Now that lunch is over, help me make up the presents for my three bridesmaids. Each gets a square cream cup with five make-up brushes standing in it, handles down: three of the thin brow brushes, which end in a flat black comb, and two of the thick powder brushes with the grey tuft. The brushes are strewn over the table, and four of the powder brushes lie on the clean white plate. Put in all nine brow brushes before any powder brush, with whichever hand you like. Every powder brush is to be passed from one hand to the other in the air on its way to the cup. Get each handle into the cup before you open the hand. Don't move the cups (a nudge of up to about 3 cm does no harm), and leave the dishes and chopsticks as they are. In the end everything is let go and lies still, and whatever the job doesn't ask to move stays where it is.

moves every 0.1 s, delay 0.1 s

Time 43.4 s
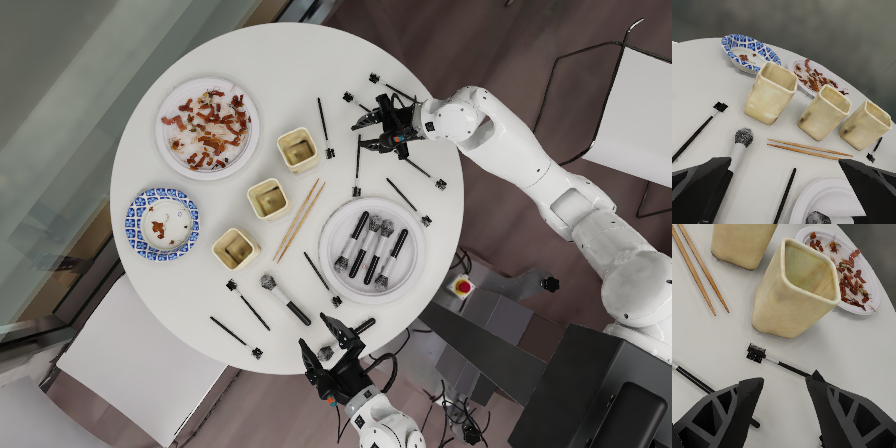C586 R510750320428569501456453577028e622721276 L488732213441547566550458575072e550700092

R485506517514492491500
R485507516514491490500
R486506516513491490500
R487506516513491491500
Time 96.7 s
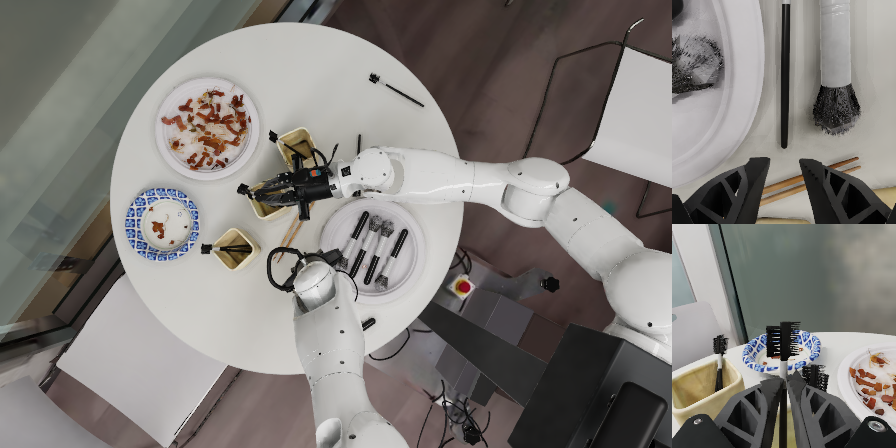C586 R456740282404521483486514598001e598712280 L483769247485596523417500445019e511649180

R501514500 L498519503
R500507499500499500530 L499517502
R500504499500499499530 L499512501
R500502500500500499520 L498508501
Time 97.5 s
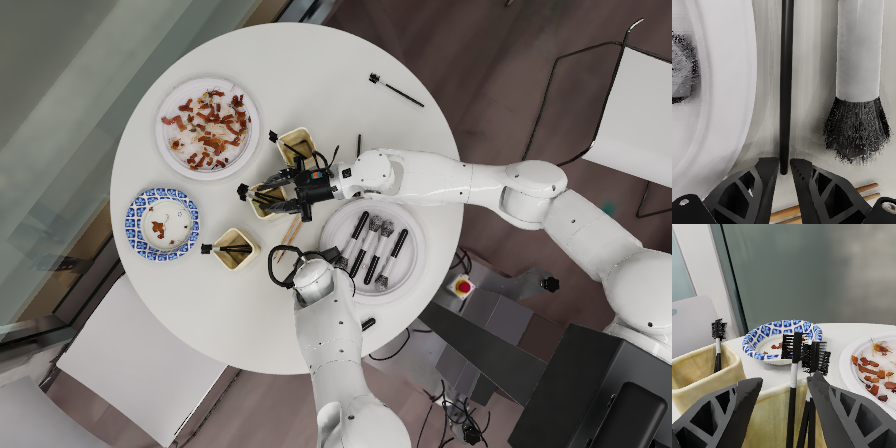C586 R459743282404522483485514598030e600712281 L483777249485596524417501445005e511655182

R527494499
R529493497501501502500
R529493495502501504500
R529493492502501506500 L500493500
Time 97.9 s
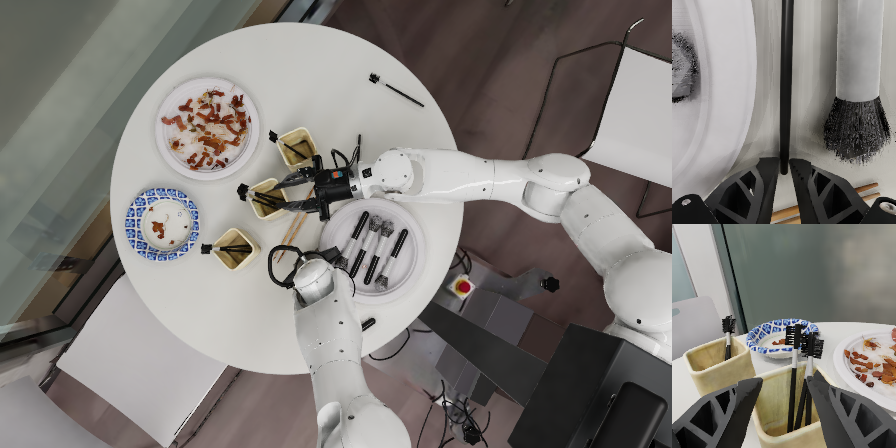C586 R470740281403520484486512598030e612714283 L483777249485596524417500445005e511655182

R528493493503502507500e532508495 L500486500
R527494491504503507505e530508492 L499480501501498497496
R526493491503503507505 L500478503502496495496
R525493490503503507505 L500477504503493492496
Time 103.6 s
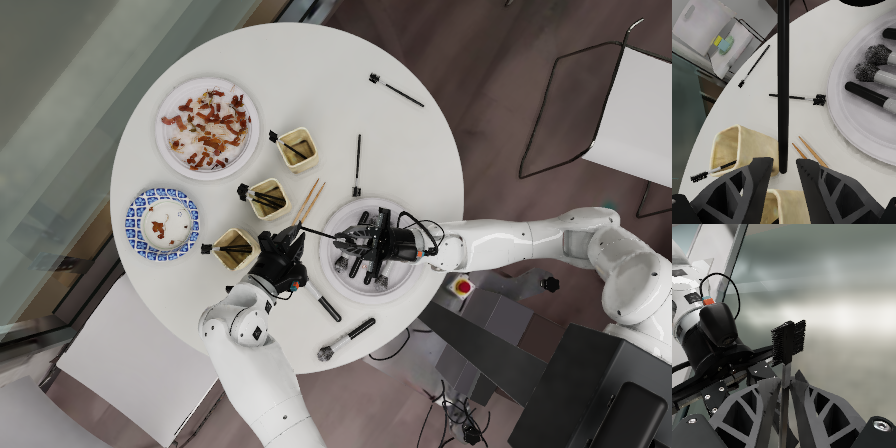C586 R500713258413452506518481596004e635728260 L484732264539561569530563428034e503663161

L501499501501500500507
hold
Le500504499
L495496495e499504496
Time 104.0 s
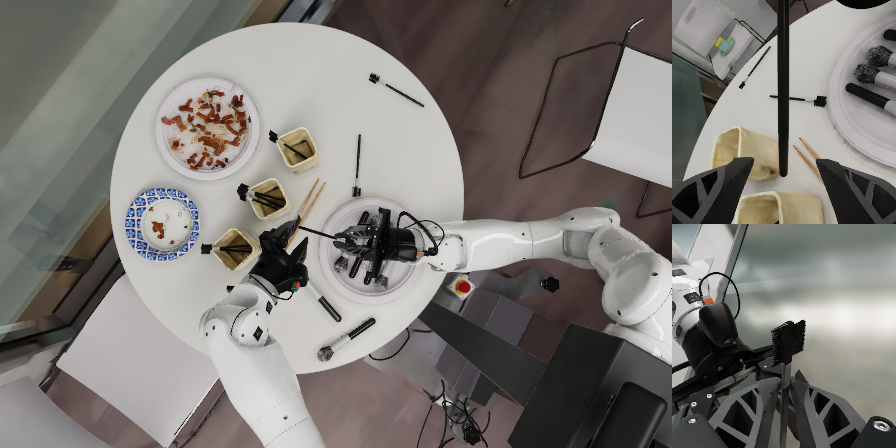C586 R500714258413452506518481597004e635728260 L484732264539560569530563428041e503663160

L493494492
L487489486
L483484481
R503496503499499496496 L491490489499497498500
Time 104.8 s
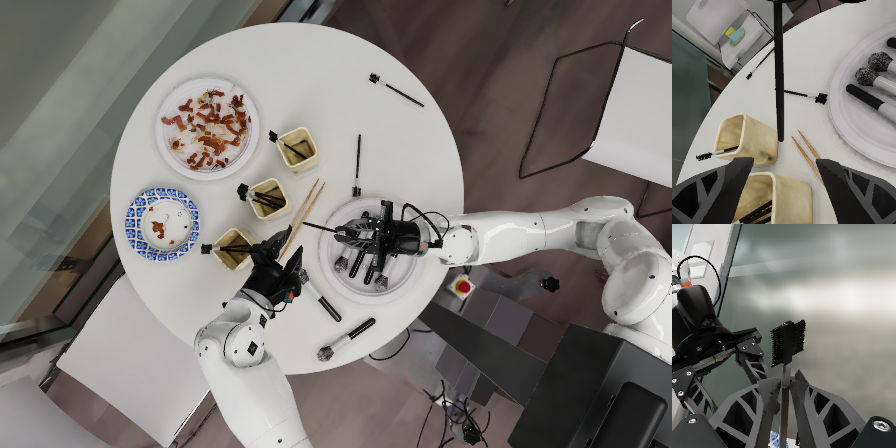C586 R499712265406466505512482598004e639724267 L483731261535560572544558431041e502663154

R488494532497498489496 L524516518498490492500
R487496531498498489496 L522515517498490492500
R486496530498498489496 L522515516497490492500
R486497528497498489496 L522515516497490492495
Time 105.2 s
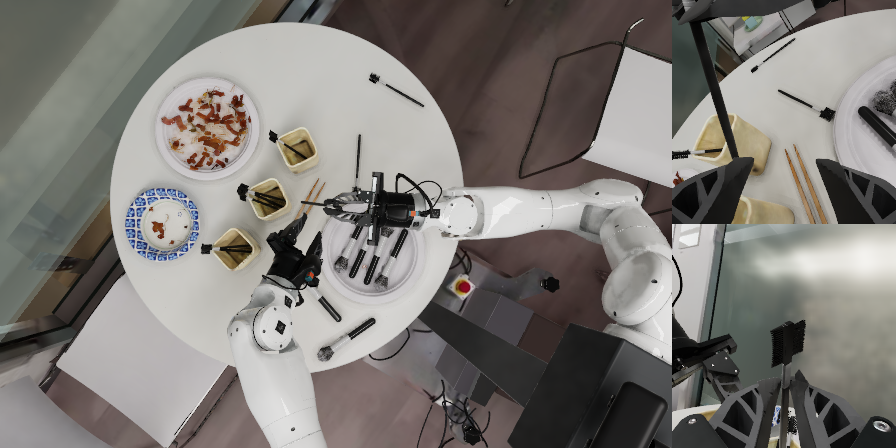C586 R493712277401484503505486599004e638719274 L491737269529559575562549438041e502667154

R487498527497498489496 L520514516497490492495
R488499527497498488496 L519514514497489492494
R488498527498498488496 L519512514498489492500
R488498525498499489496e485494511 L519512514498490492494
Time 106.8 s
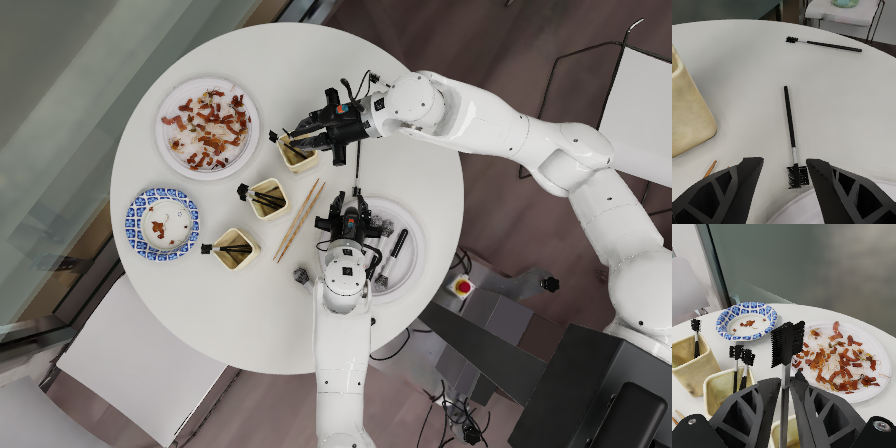C586 R477715308415552487489507599004e609699294 L511756287505564577599503490028e507684162

R495499511499500497496 L505506505500497498500
R497501509 L502506503
R497501507500500498496 L502504503
R497501505 L502503504500499500500
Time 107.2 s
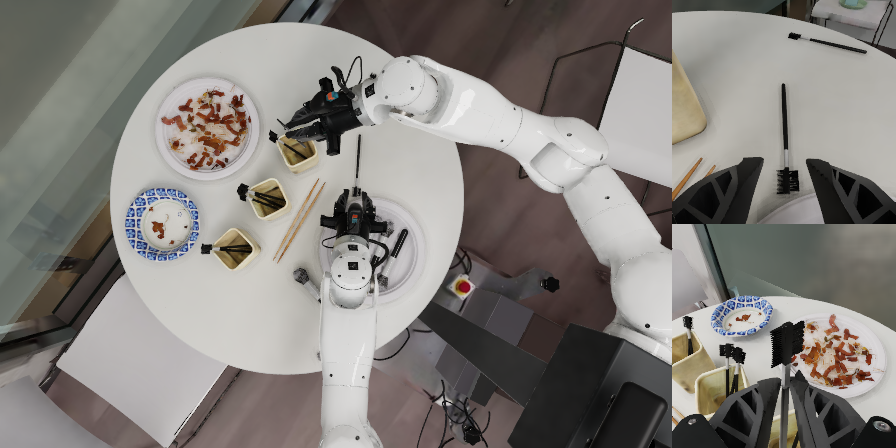C586 R475715312417554487489508599004e604695295 L513759288505564577600501493028e509687164

R497500505499499499496 L502504503
R498501506 L503504503500499499500
R498500507500500499496 L501504502
R499500503e498493503 L500501502
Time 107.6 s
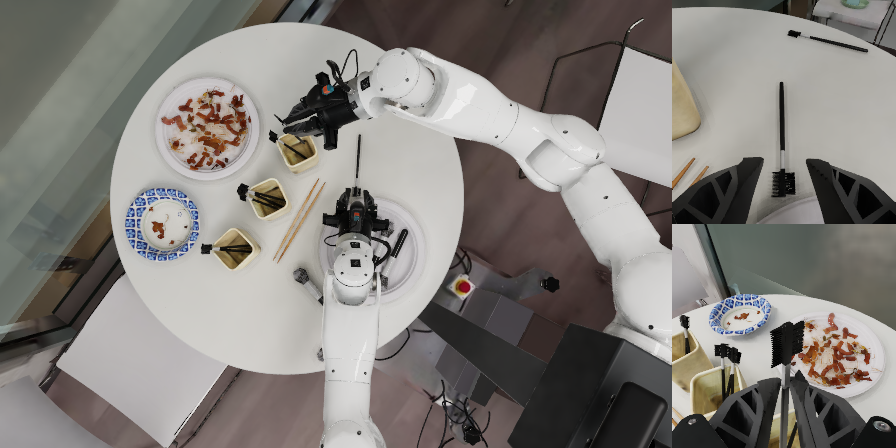C586 R474715314418555486488509599004e602693296 L514761289505564576600500494028e509688165

Re500495503
hold
hold
hold
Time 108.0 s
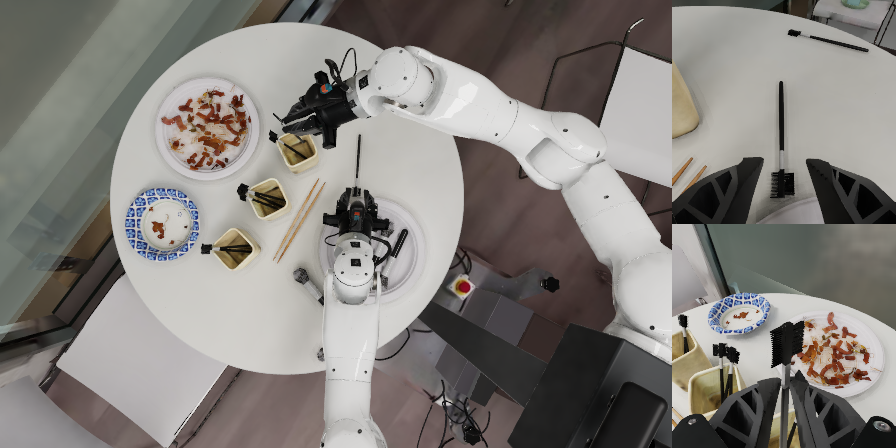C586 R474715314418556486488509599004e602692296 L514761290504564577600500494028e510688165

hold
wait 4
R500510500 L500507503
R500520500 L500514506
R501533500 L502520508
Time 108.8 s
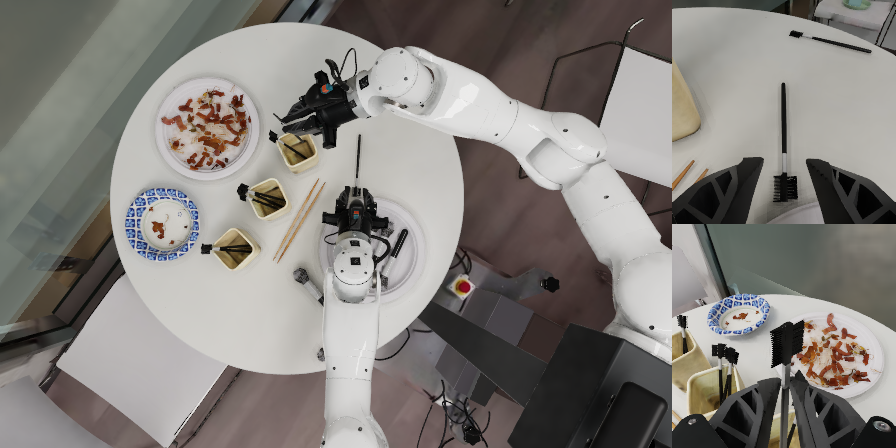C586 R474718315418555486488508599004e602693296 L514763291504564577600501494028e511690167

R500538499 L501523508
R501537499 L501522507
R501536500 L500519506499499500494
R501537500 L500516505499499500494
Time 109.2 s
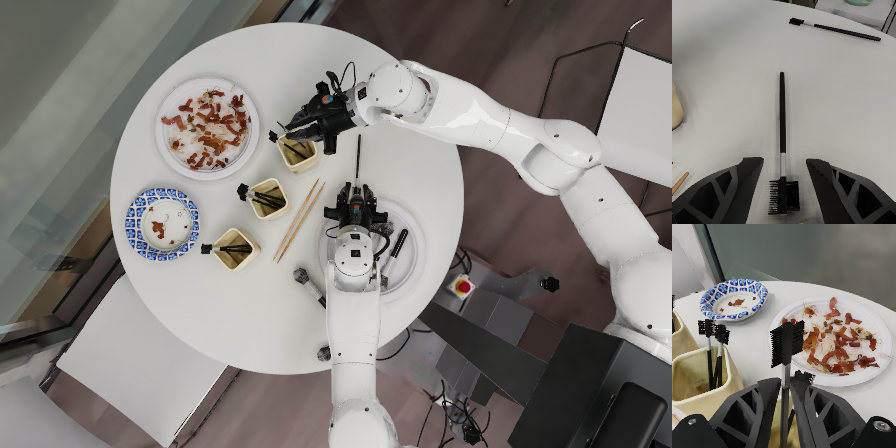C586 R474731315417555486488508599004e602697294 L514771295504564577600501495025e514693172

R501535499 L501513505
R501530499 L500512504500500500494
R501527500 L500511504500500500495
R501521499 L500509502499500500495
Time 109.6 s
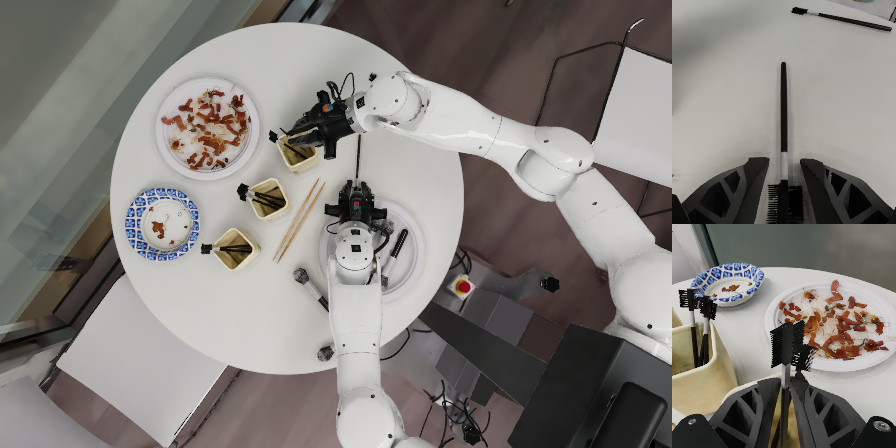C586 R474743315418555486488508599004e601700292 L514776297503564577600500495018e517695176

R501515499 L500506502
R500506499500500499526 L500503501500501500483
R500504499500500499526 L501502500500501500484
R500502499500500499518
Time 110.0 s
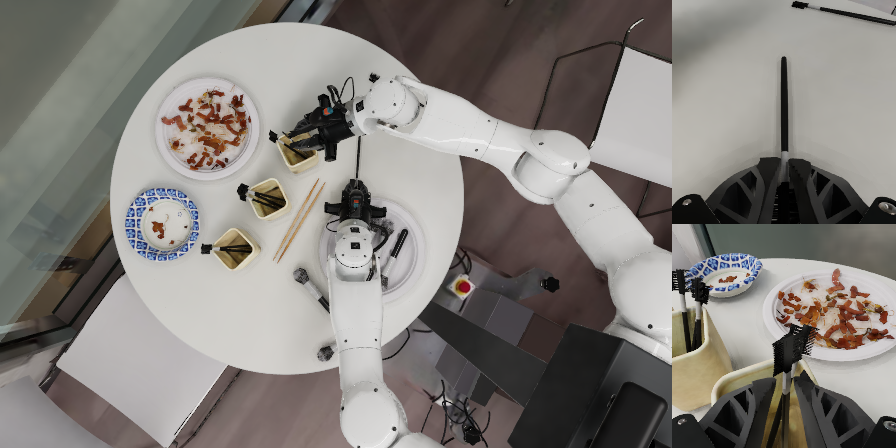C586 R474747315418556486489509599026e600700291 L514777298504564576600500495004e519696177

hold
R505500501
R510499501
R517498503 L504495496
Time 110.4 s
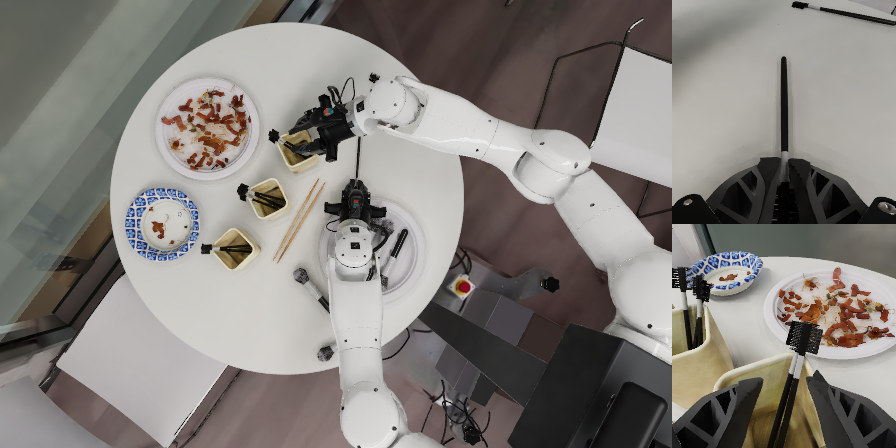C586 R476747315419556486489509599029e603701292 L514777298504564576600500495004e518696176

R520497504 L507490493
R523497507e521504502 L506479489500503502497
R524498508499501499500e522504502 L505470486500505504497
R525498510499503497500 L497467485499508507497
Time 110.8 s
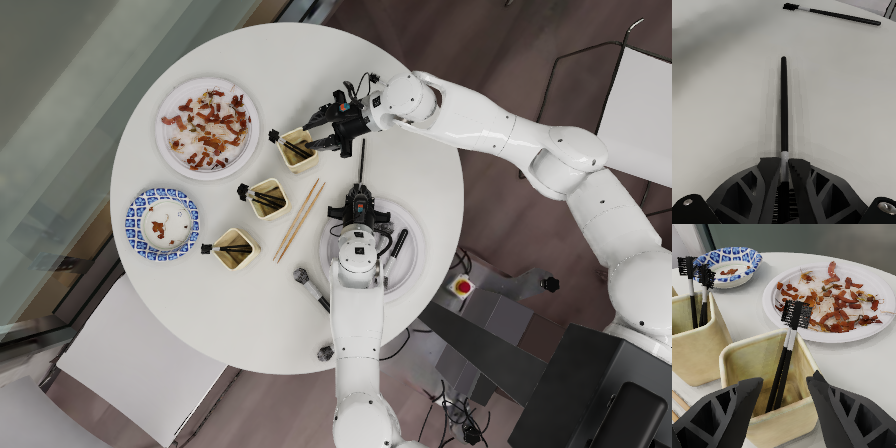C586 R485746318419557486489509599029e611701293 L516771292504566575600503492004e514692172

R525498511500504496500 L494468485498511509497
R523499511500504496500 L487469485497512511497
R523500512499504495500 L485471484496514512497
R521500513499505494500 L482473485496514513497
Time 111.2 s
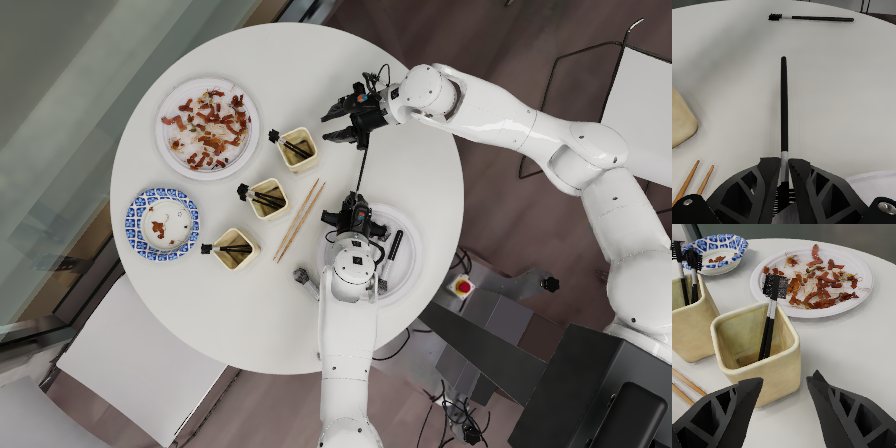C586 R495746323422562490496510599029e618700295 L512759285508571570595517473004e507681166

R520500514500505494500 L480473486497514513497e491473491
R519501512500504495500 L479474486497514512497e493474492
R519502513499505495500 L477474486497513512497
R519503514499505494500 L476474487496514513497
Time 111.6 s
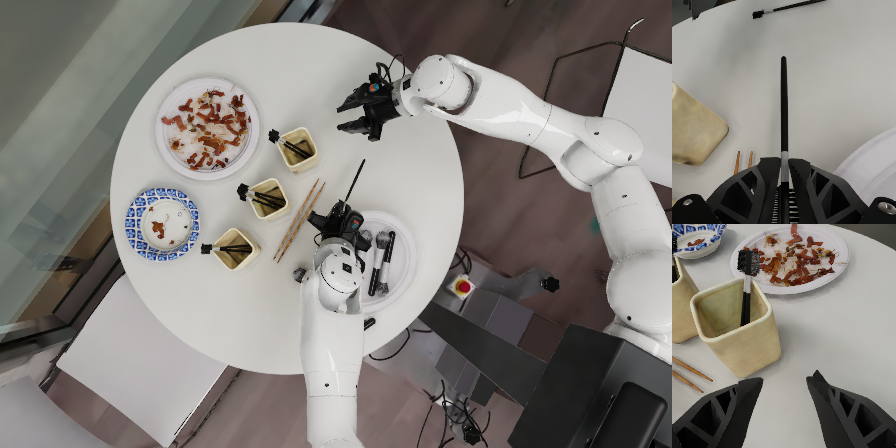C586 R503746329428569496505511599029e623698296 L504750279508576564583531453004e504669164

R518502514500505494500 L477476487496514513497
R516502514500505495500 L474476487497513513497
R515502513499505495500 L473477486496513513497
R515503513499505494500 L472477487496513513497
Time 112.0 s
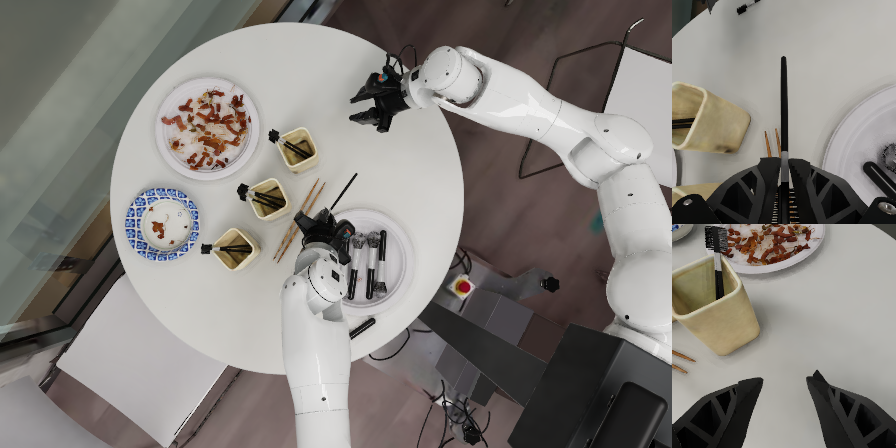C586 R510748334434575500513511599029e625696297 L494741272507582558564541435004e504658163

R515502514500505494500 L473477488497513512497
R514502515500505494500 L473478488496513512497
R513503514499505495500 L472478488496513513497
R513504514499505495500 L472478489497514513497
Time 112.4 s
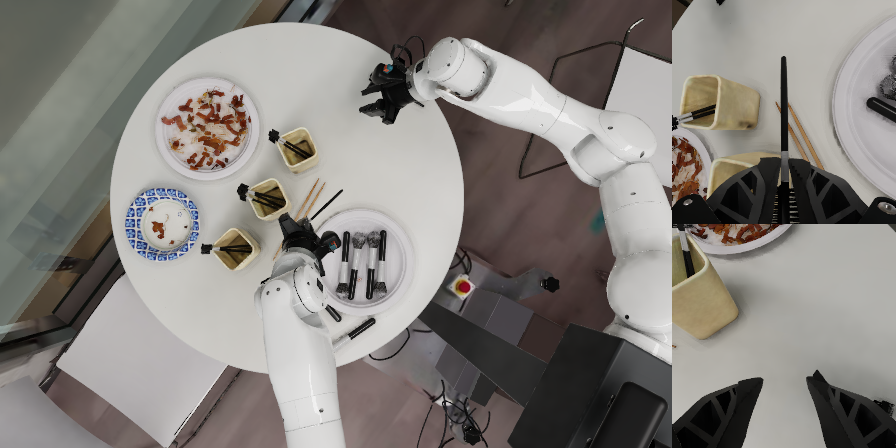C586 R516749340440580504520510597029e625694298 L484733267503586551541546421004e504650162

R513505513499505494500e499490505 L473479489496514513497
R512504513500505494500e498489505 L472479489496513513497
R512504513500505493500 L472478490497513512497e502491499
R511505511499505494500 L471479489496513512497
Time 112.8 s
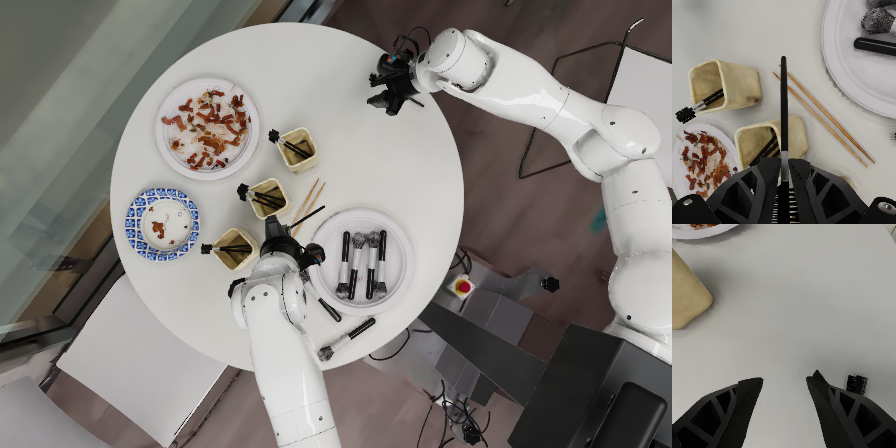C586 R521751345448585508528509595029e624691300 L473725262497589546515546412004e505644163

R509504511500505494500 L472478491497513512497
R510505510500505494500 L472478491497513513497
R511504511500505494500 L471480490496513513497
R511505511500505493500 L471480492496514512497
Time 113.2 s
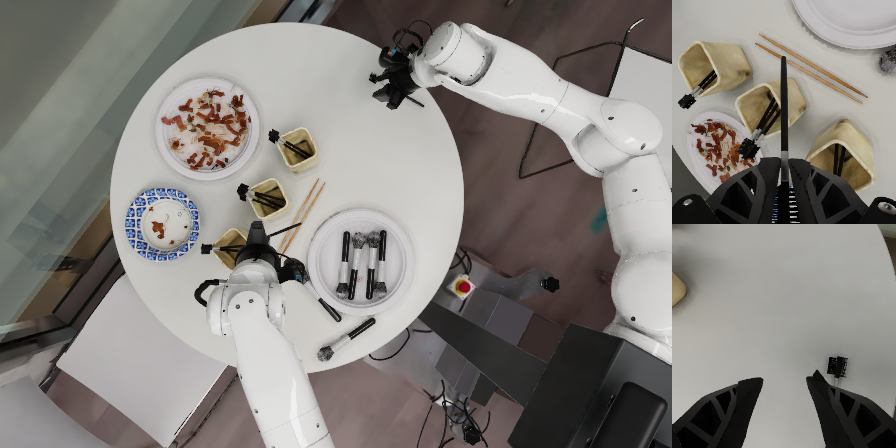C586 R525752349456589511536507593029e622687302 L461718257490590541488540409004e506641163

R510505510500505493500 L471479493497514512497
R509505509500505493500 L470479492497513513497
R509505509500505493500 L471479493496513512497
R506502506500503496500 L484487497498507507497
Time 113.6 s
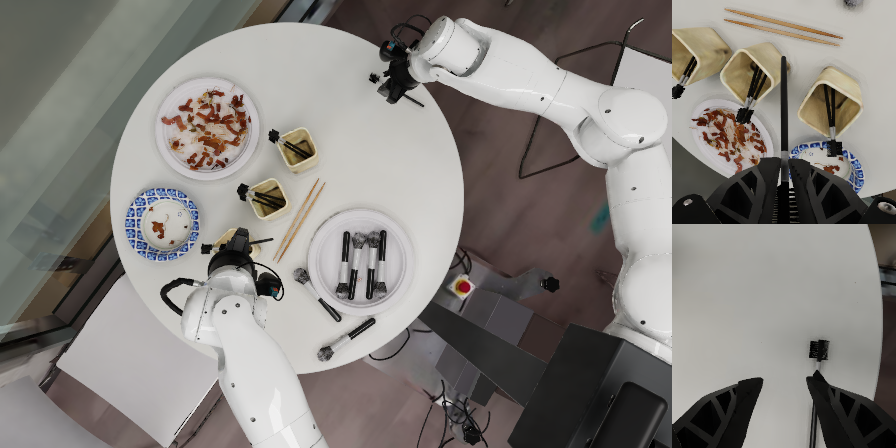C586 R528754353465593513544504590029e619680304 L450710253482591539463530412004e507639165

R504502505500502497500 L485488498499506507497
R505504505499503496500 L483488497497510509497
R504503505500503497500 L484488497498508507497
R505503506500502497500 L488490499499507506497
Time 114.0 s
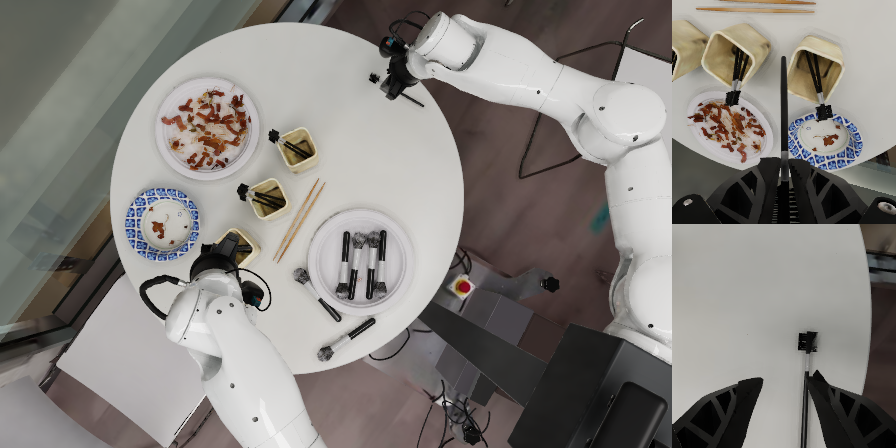C586 R530755355469594514547502588029e616677304 L443706252477590538450523416004e508638166

R505505505500502497500 L489492499498507506497
R504504505500502497500 L491492500498506505497
R503503502 L495495501499503503497
R503502503 L498497500500502502497
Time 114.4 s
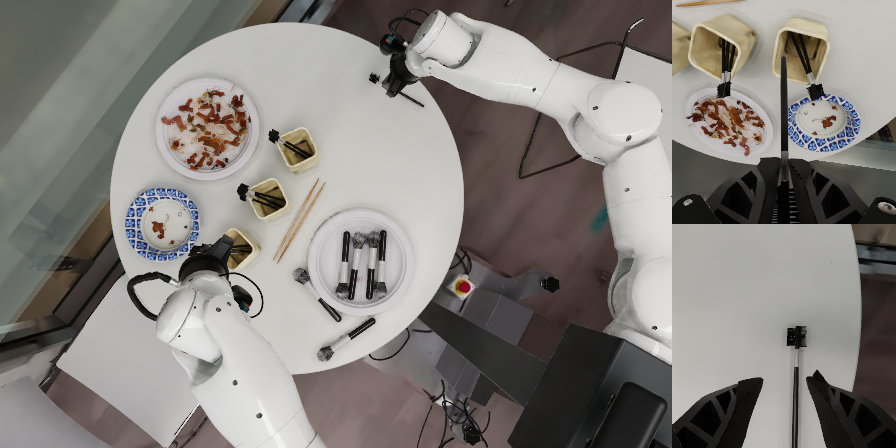C586 R531756357473595515549501587029e614675304 L439704252474589538443517420004e508638167

R503504503 L499498501500502502497
R503505505500501499500e495493501 L498497501500502502497
R503505504e494492501 L498497501500502502497
R504504505501501498500 L499497500500502501497
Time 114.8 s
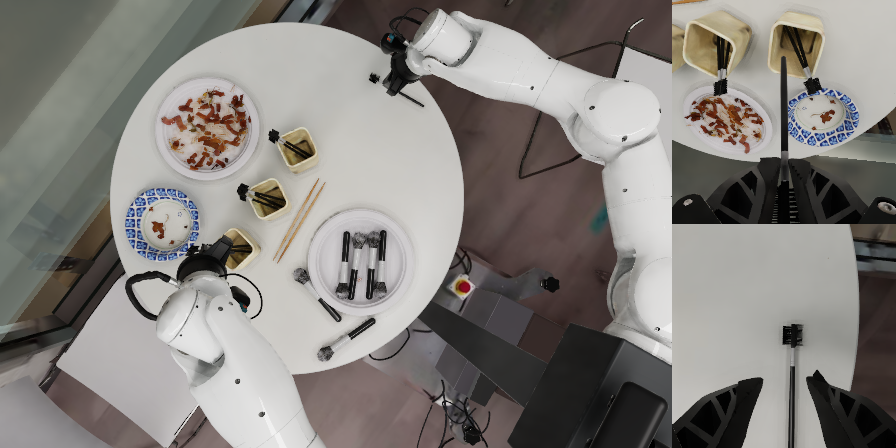C586 R532758358473595514549501587029e613674304 L438703252472588538440515421004e509638167

R504504504 L499497500499502501497e504494504
R501503501 L499497500e504494504
R501502500 L499497500
hold
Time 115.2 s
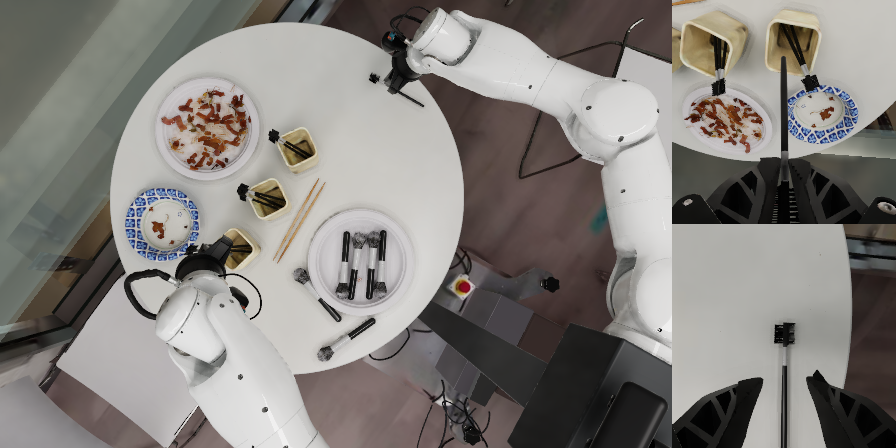C586 R533759359474595515550500586029e612674304 L438703252472588538439513422004e509637168

hold
hold
R500508500 L501509501
R499516501 L501519501
R500522502 L502532499
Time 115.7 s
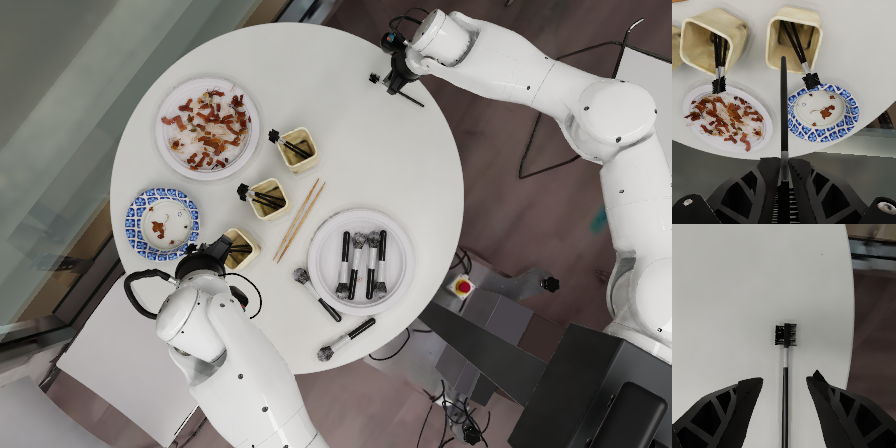C586 R532762359474595515550500587029e611675304 L438705252471588538439514422004e509638168

R500523503 L501538498
R501522503499501499500 L501537498
R501518502499501499493 L502536499
R500515503500501499493 L501537499
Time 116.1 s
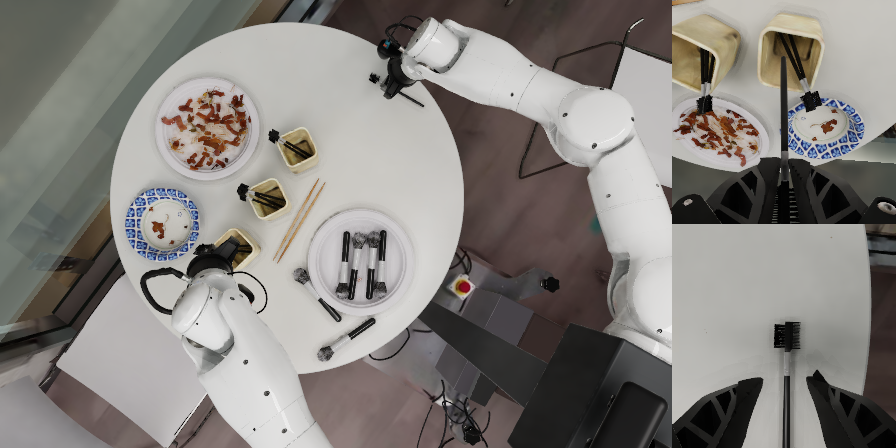C586 R532770360475596514551500586027e606678302 L438719252471588538439514422004e507644169

R500514502 L502538499
R500511501500500500494e491501498 L502538499
R501509502500500500494e493499498 L501537500
R501506503 L500533499
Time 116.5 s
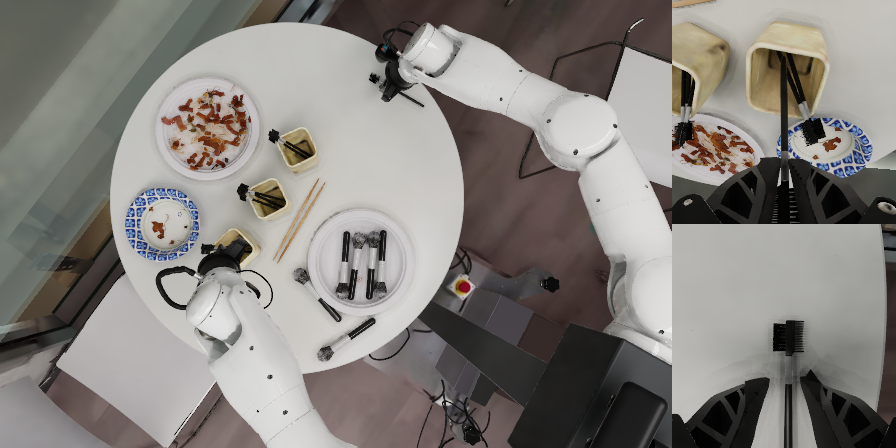C586 R531775360475596514551501586018e602680301 L438734252472588538438514422004e506650170

R500505502 L500528499
R500505501 L499526499
R501504501500500500483 L500520499
R501502500500500500483 L501513499
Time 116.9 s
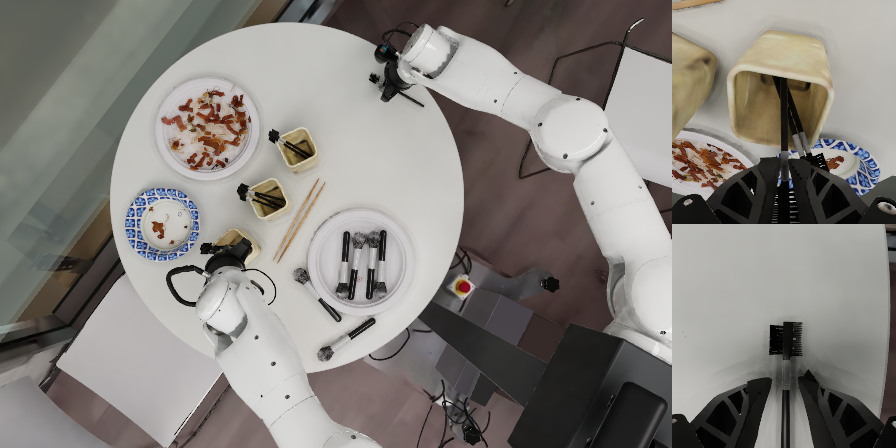C586 R531777360474596514551501586005e600681300 L438744252472588538438514422004e506656172

R501501500501500499495 L499505500501500500527
L500503500500500500527
L500501499500500500518
hold
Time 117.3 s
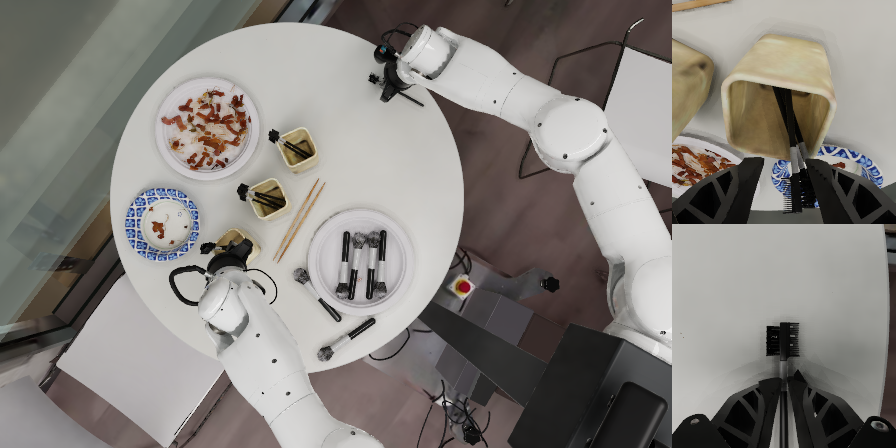C586 R531777361475596515551499586003e600681300 L438745252472588538438514422029e506657171

R501496499 L506500496
R500490498 L511498492
R495483497501501502498e510485507 L520497485
R490478496502501504498e514483508 L528496481
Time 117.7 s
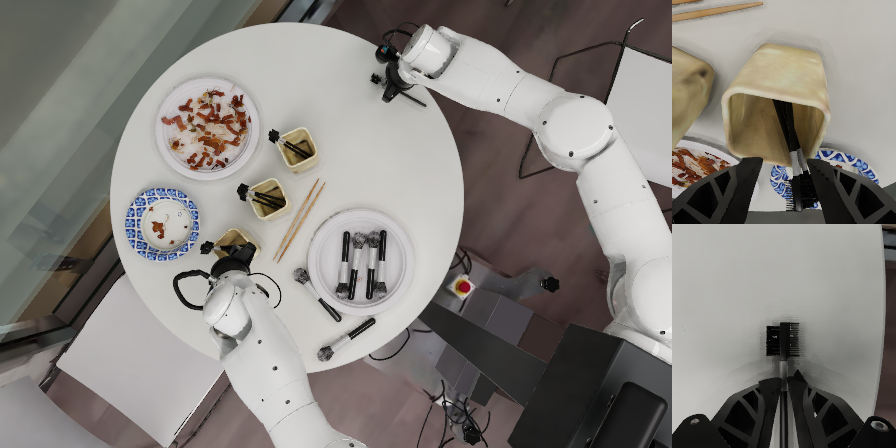C586 R531774360474595515552500586003e603679301 L442745249471588538439514422029e505653167

R495486497 L521498488
R492486494503500503498 L522499489499499498500
R488480492504500504498 L526499482499495497500
R488481492503500504498 L523499485500496497500
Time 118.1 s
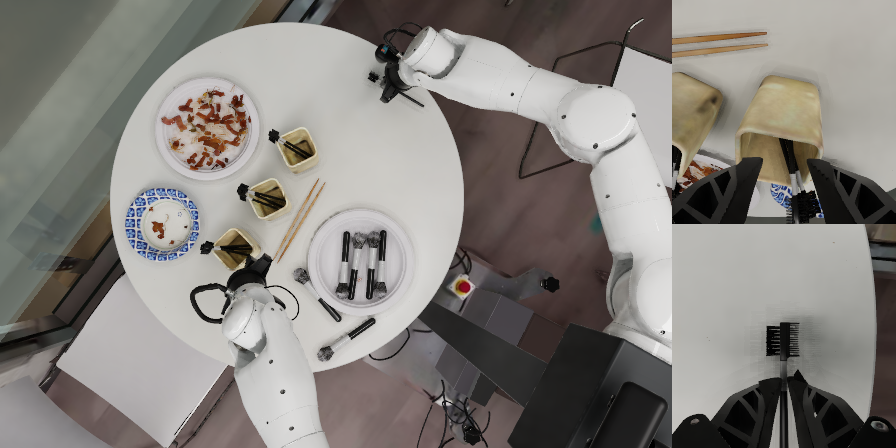C586 R529768358472594520552498585003e608674303 L451744242472589536442515420029e504648158

R484478490504501506498 L524500486499495495500
R482474488506501507498 L528501482498491493500
R484479489505500506498 L521500488499494495500
R483480486506500507498 L522500488500494495500
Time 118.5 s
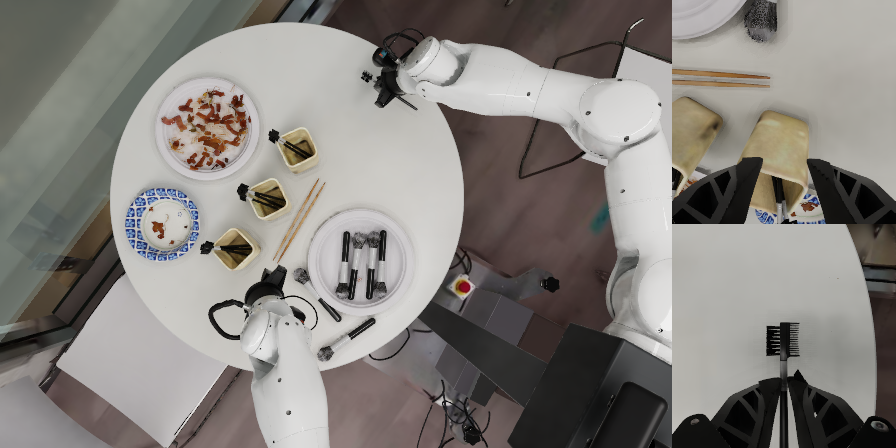C586 R523760354465590526553496584003e615672305 L460745235476591532451517415029e504644151

R481476485509502509498 L526500483499489493500
R484483486505501506498 L520501488499493495500
R484484485505500506498 L520501491499494495500
R481478486509502509498 L524502484499490493500
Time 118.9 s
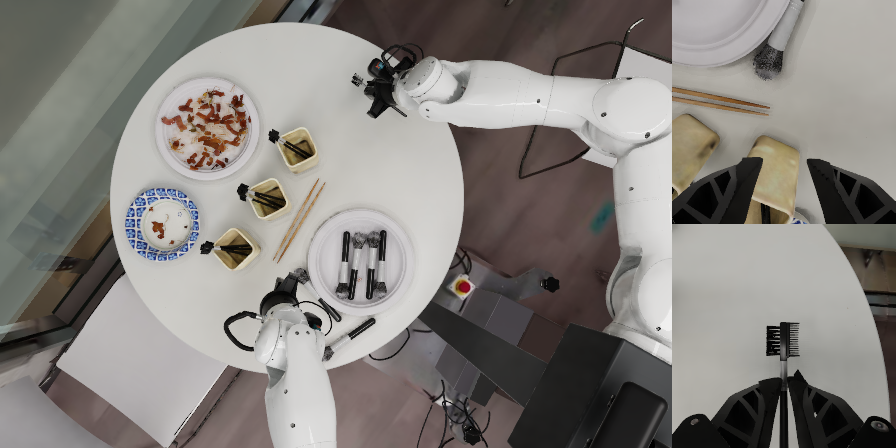C586 R518752350457583537557493582003e618672305 L469745229479594528464519409029e504643147

R484484485505501506498 L518500490500494496500
R485485485505501506498 L518501490499494495500
R480478486509502509498 L523502486498490493500
R484485485506500506498 L517502490499493495500
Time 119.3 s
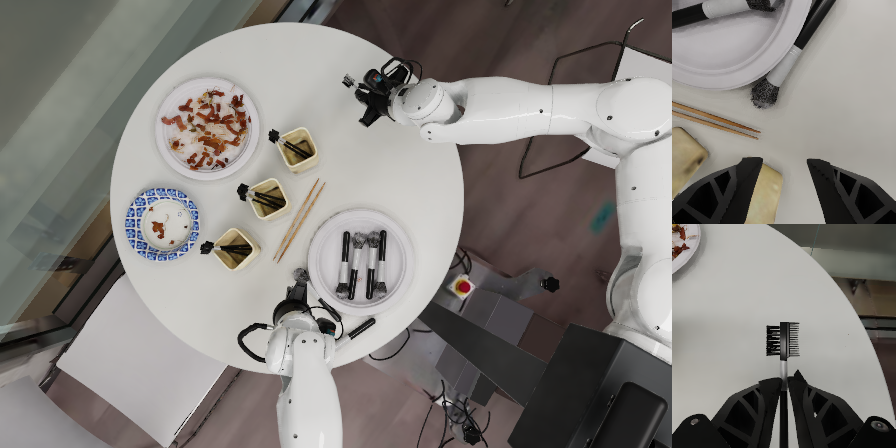C586 R511745344450573547560490579003e619672305 L477746224484596523479520404029e504643143

R485486485506501506498 L517501491500494495500
R481479485509502509498 L521502487499490494500
R483486484506500506498 L516502491499494496500
R484486486506501506498 L516502492499494495500
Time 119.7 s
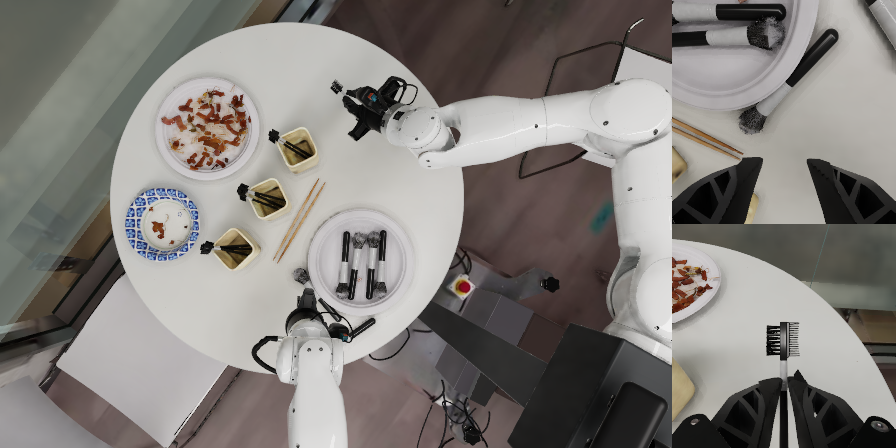C586 R504739338444564553562489578003e617673305 L484748219488597521489520403029e505643140

R480480485509502509498 L519503488499490493500
R484486484505500506498 L514502492499493495500
R485487485505501506498 L514502492499493495500
R480480485509503509498 L519504489499490493500e500508489
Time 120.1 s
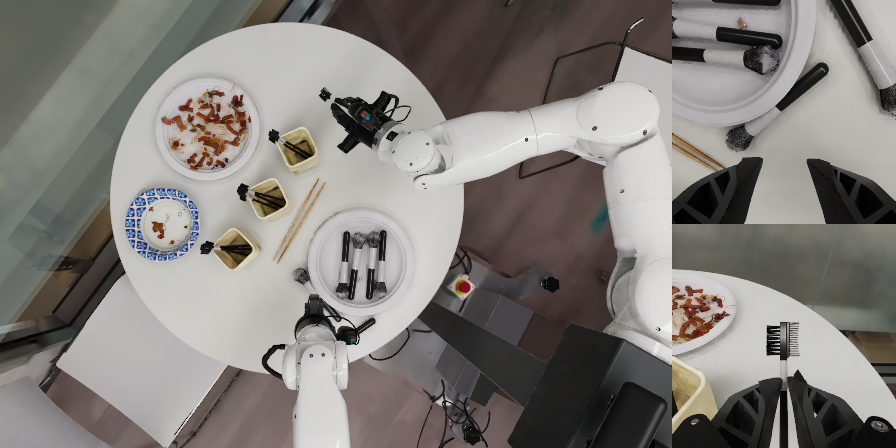C586 R499733334440551562566487574003e613675304 L490748216494598518504519402029e505644137

R483487484506500506498e488511496 L515503492499494495500e500508491
R486488486506501505498e488512495 L514503493499494495500
R482481485508503509498 L517504491499490493500
R483486485505501507498 L513504493499493494500
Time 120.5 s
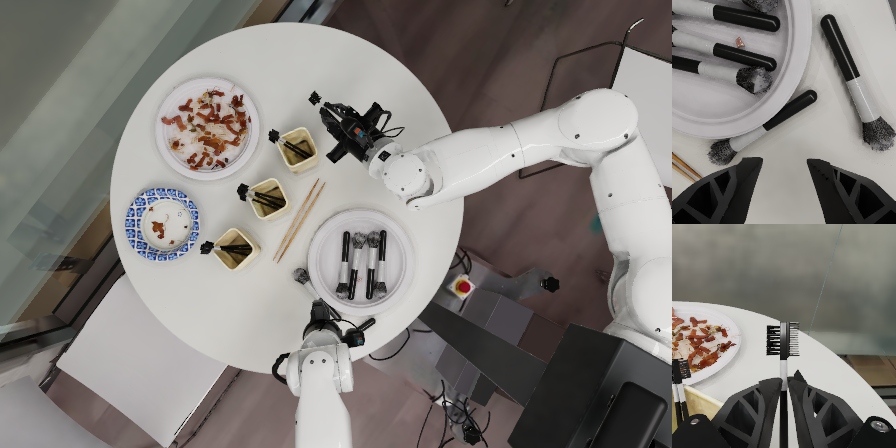C586 R490726326436537567568487572003e606679302 L496750211500599516518516403029e505646134

R486487489506502506498 L512503494499493495500
R481481487509503508498 L514503491499490493500
R485489486506501505498 L512503493499493495500
R487489490506502506498 L511503494499493495500
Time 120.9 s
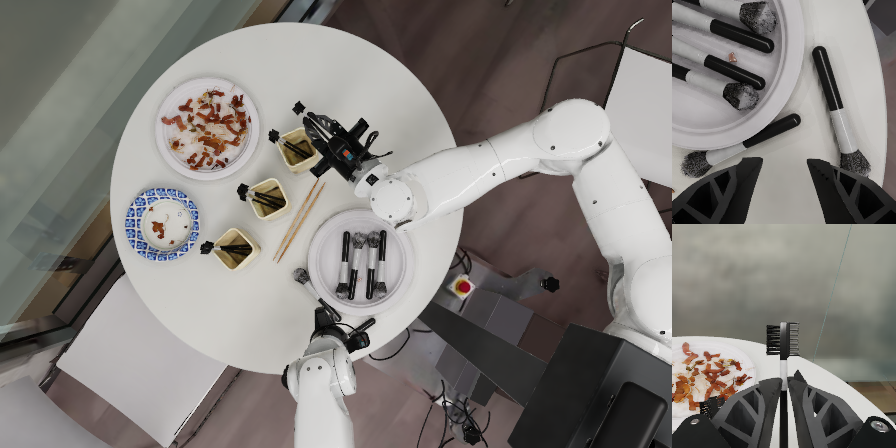C586 R484721321435525571571487569003e598682299 L500751209506599515530513405029e505647131

R484484488509503509498 L515504493498490492500
R481485482509502509498 L515505490498488491500
R485488488509502508498e481516485 L513505492498488492500
R491492494505502505498e491513490 L508503495499493496500
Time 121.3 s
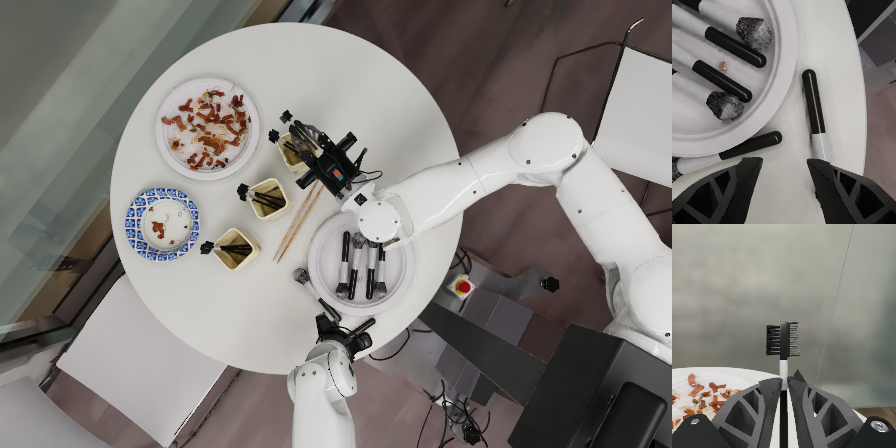C586 R477714315435507575574487566003e590685294 L506753205515598514546506411029e505649129

R494495496503502504498 L508503496499495496500
R492489495506502506498 L510503495499493495500
R494494495504501504498 L507503496500495496500
R498499499502501502498 L506504497500497498500
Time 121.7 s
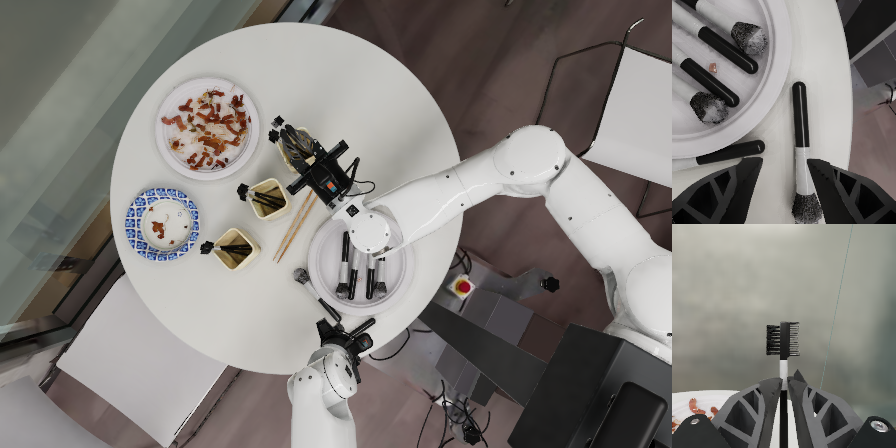C586 R474712312436499577576488564003e586689291 L509755203519597515553502415029e506651127

R499497501 L507505497
R499498499e500509496 L508505496500499499500
R499497499501501501498e501510496 L507505496500499498500
R499498500501501502498 L506504496
